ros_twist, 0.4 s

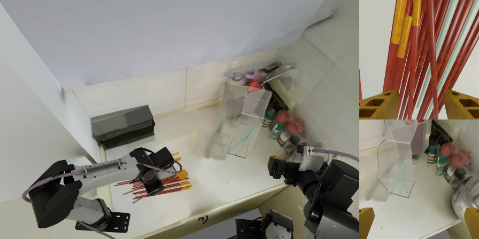R 175 -325 280, 84 0 -54, -1 -100 -1, 94. L 149 127 37, 5 -6 -100, -86 -51 -1, 46. Camera -98 12 875, 56 3 -83, 6 -100 0

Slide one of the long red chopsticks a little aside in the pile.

right_twist: {linear: {x: 0.000, y: 0.000, z: 0.000}, angular: {x: 0.00, y: 0.00, z: 0.00}}
right_gripper: {position: 0.094}
left_twist: {linear: {x: -0.008, y: 0.013, z: -0.036}, angular: {x: 0.12, y: 0.10, z: 0.00}}
left_gripper: {position: 0.044}
